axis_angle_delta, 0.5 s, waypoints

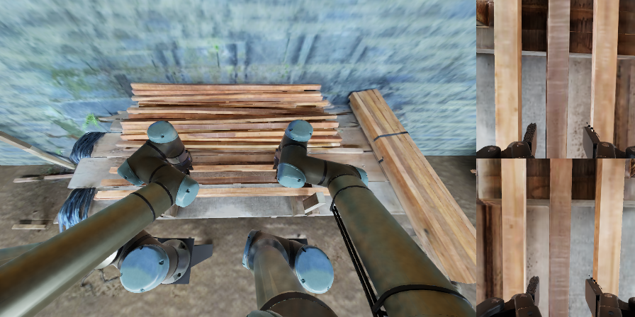R 356 -209 173, 0 0 -100, -100 -2 0, 48. L 349 201 173, 1 0 -100, 100 2 1, 49. Camera 66 -27 826, 49 0 -87, 0 -100 0

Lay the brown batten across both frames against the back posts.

right position: 0.0 0.0 -8.3; rotation: 0.15 0.94 -0.29 0.1
left position: -0.1 0.0 -8.3; gripper: 4.9
